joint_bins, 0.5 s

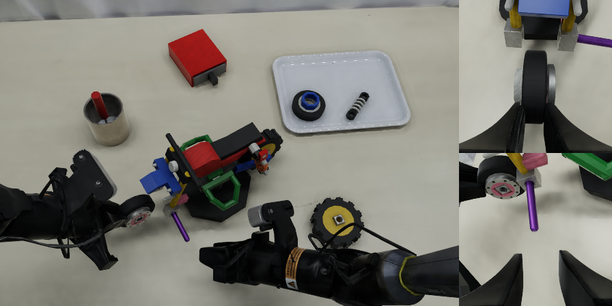R joints 56 98 -20 -16 -42 60, 172 11 82, 32 79 -52, 37 -61 -70, 27. L joints -8 79 -27 -57 30 95, 232 164 94, 30 -46 -83, -85 -53 -1, 18. Camera -6 20 737, 47 -5 -88, -4 -100 4

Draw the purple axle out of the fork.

127 129 128 126 125 129 72 136 124 132 130 133 133 11
